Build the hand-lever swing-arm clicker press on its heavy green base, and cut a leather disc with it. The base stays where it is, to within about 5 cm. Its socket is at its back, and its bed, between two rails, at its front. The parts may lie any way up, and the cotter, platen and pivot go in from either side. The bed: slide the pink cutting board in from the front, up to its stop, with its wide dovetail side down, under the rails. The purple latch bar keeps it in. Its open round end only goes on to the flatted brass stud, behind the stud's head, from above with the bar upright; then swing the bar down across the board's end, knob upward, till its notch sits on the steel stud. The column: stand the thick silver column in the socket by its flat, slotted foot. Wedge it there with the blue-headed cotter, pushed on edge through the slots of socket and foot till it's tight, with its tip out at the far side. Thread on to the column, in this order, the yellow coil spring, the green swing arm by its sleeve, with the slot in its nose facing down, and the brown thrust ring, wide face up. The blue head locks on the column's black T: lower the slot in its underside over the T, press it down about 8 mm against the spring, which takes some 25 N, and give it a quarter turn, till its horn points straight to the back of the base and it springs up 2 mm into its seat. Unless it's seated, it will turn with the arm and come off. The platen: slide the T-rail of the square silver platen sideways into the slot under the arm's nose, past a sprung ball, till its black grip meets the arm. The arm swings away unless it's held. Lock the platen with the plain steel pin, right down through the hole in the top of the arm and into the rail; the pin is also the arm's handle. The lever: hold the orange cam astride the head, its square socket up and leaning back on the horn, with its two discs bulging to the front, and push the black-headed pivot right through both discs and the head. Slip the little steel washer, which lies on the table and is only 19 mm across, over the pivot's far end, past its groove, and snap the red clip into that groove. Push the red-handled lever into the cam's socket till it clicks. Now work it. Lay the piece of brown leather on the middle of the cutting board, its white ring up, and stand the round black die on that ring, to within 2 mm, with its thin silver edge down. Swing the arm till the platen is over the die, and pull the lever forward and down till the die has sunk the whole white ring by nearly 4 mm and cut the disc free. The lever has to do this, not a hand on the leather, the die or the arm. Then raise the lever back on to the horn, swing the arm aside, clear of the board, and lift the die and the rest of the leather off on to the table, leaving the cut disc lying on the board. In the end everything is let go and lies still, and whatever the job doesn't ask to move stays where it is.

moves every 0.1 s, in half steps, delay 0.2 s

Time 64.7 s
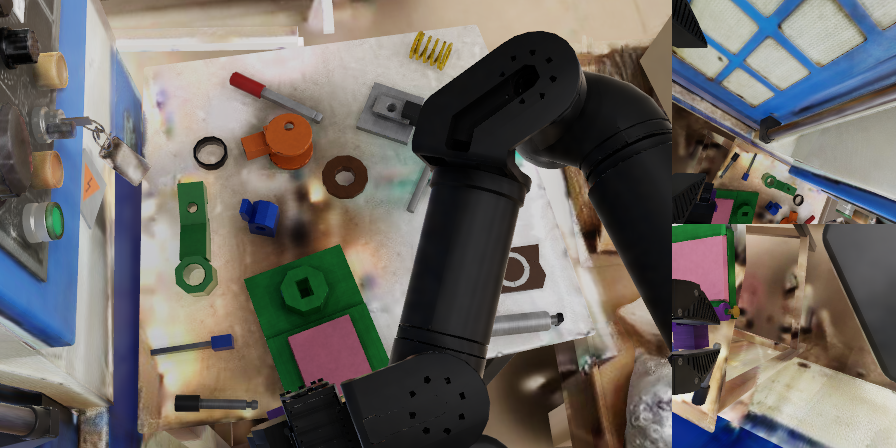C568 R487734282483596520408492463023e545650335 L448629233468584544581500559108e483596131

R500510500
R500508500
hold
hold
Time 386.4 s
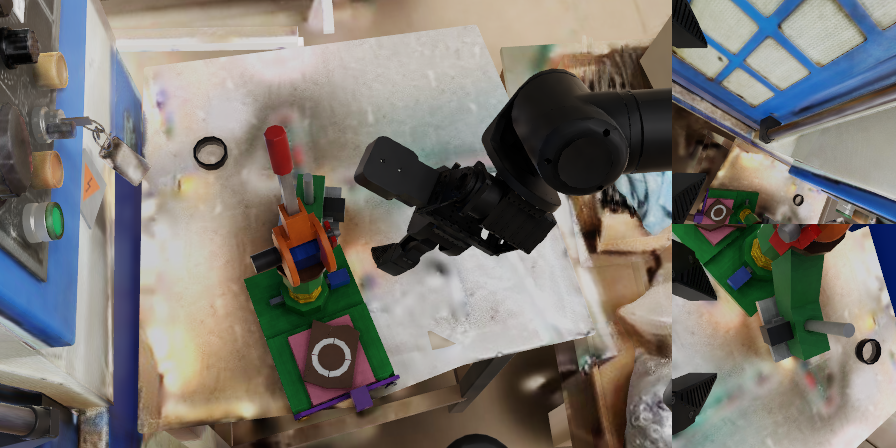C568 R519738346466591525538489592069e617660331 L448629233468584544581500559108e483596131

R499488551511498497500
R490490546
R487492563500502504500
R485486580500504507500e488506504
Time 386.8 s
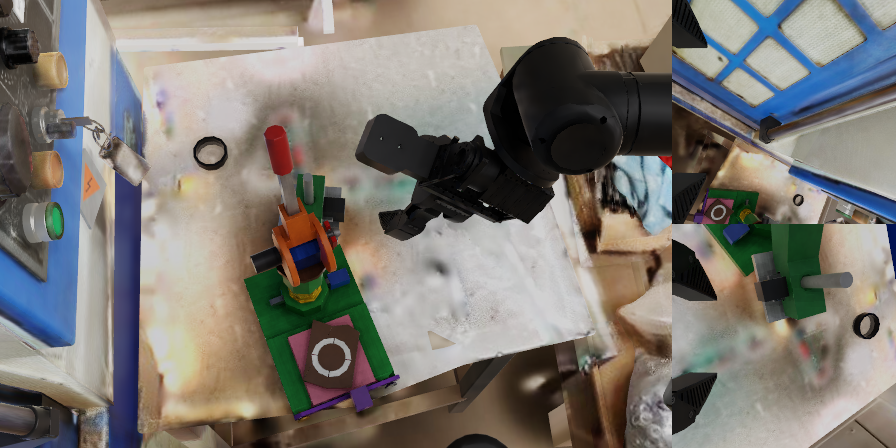C568 R520738357469590530535482592069e616661331 L448629233468584544581500559108e483596131

R491488551
R477490547500508507500
R465496556499510509500
R459498566500512512500
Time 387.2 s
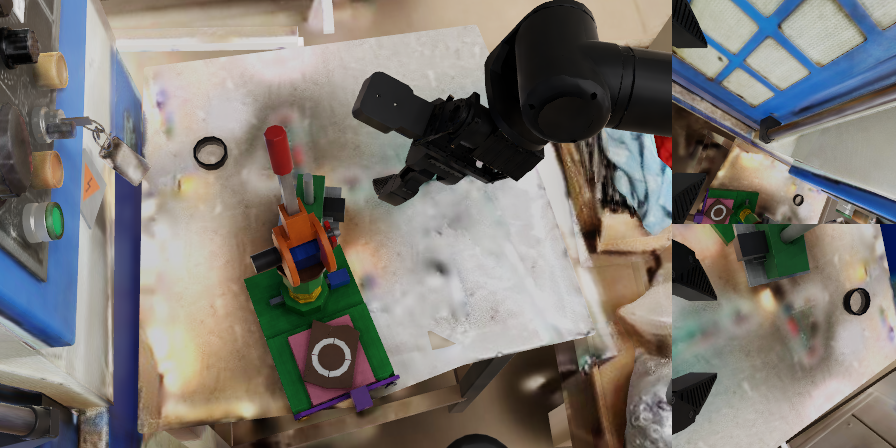C568 R518737369466589530538484591069e613664332 L448629233468584544581500559108e483596131

R474500538499508506500
R469506528500508504500
R453510537502510504500
R443514542502510504500
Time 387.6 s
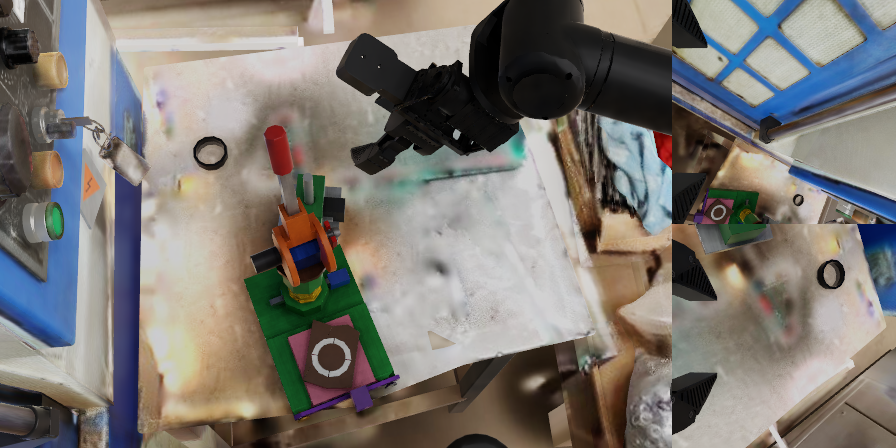C568 R511738379464587533545486588069e606670333 L448629233468584544581500559108e483596131

R462506526501506503500
R457506516495504504500
R442510518491504504500
R428512516490502505500
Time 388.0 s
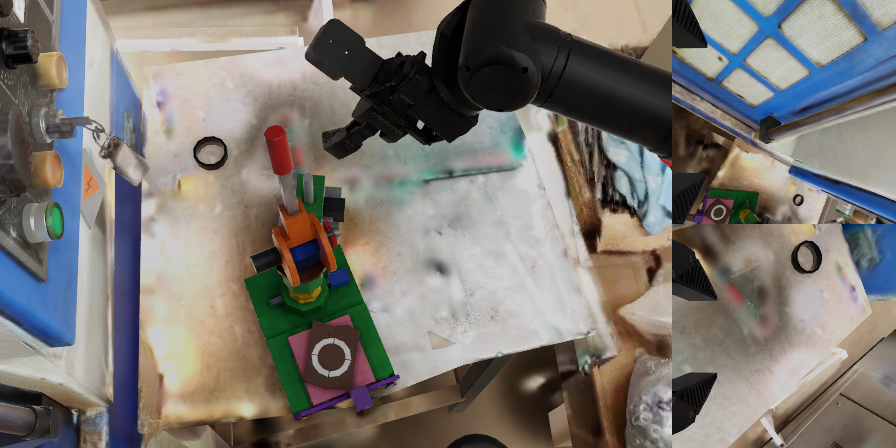C568 R502740385464587534551487585069e596675334 L448629233468584544581500559108e483596131

R455502512495502504500
R457498497493498503500
R442500487492492502500
R425498484492490502500
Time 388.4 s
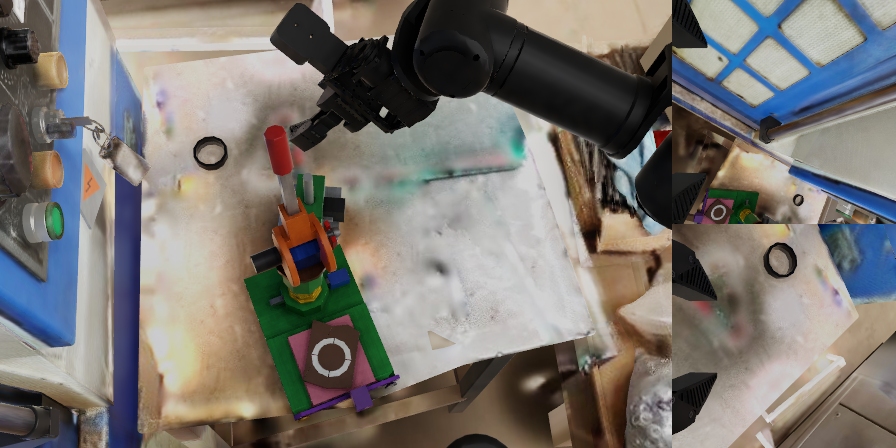C568 R491743387462588529551494586069e585677335 L448629233468584544581500559108e483596131

R454496490494494501500
R455496488496494500500
R445502482494492499500
R432498474494492501500
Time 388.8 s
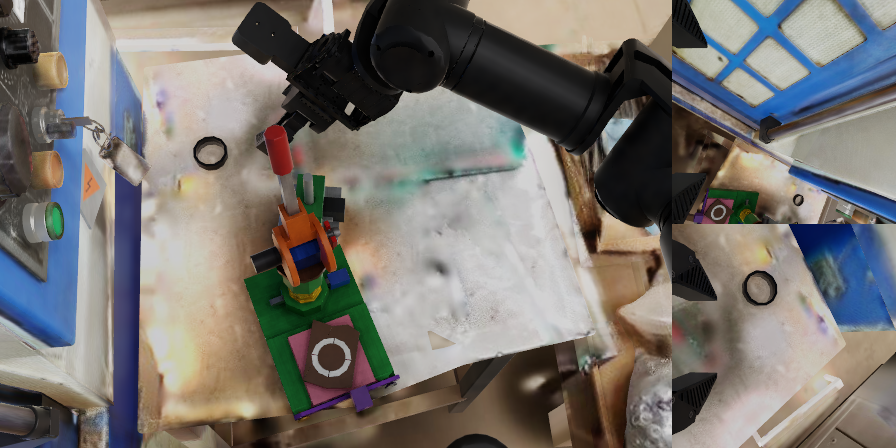C568 R481743384460589523547498588069e574676336 L448629233468584544581500559108e483596131

R456496487497496501500
R466502490
R468506491499500497500
R466506486e463486498
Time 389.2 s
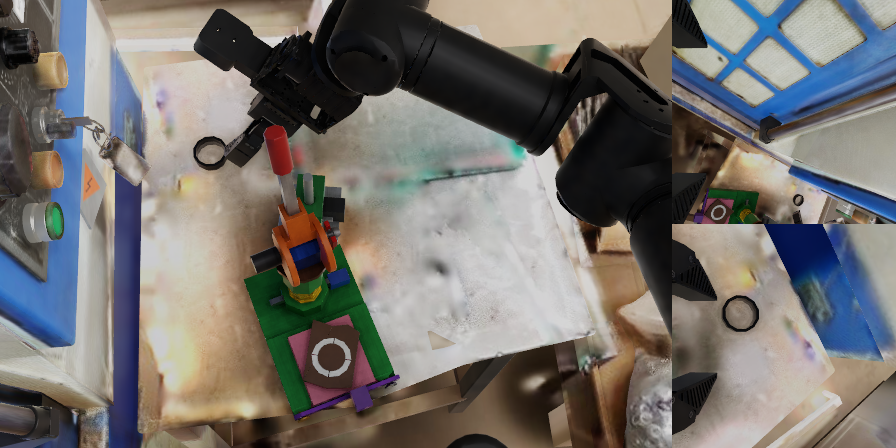C568 R470744381459589519543501590069e565675335 L448629233468584544581500559108e483596131

R472502492e472484499
R482502498502500497500
R483500497
R486500496
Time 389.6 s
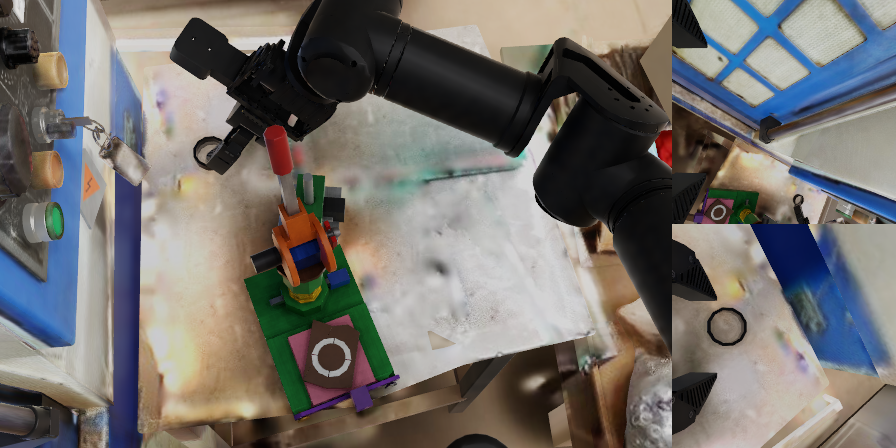C568 R465745378461590518543500590069e560673335 L448629233468584544581500559108e483596131

R489500498
R489502498
R487500499
R489500498
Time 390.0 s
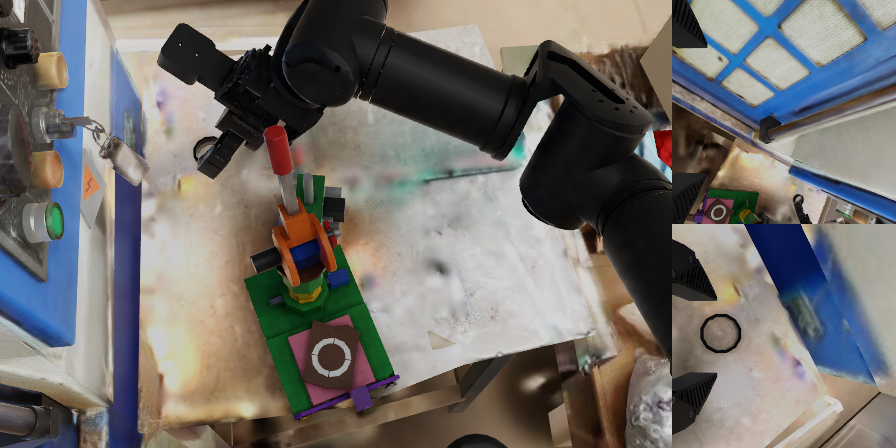C568 R462746377461590518543500590069e557673334 L448629233468584544581500559108e483596131

R493498500
R497498501e493490503
hold
R502496504
